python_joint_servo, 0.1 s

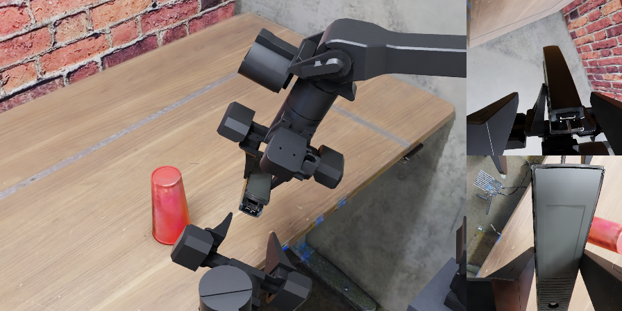R joints 27 89 82 -62 -7 -94, 305 -70 191, 27 27 -93, 79 48 37, 33. L joints -34 86 12 74 21 -155, 261 -2 163, 57 -82 0, 74 52 42, 65. Camera -78 359 724, 55 -53 -65, -69 -72 0
right.servo_j([0.477, 1.550, 1.434, -1.080, -0.115, -1.635])
right.gripper.move(0.033)
left.servo_j([-0.597, 1.509, 0.215, 1.293, 0.362, -2.711])
left.gripper.move(0.065)

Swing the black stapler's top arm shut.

right.servo_j([0.465, 1.542, 1.404, -1.044, -0.127, -1.652])
right.gripper.move(0.000)
left.gripper.move(0.066)
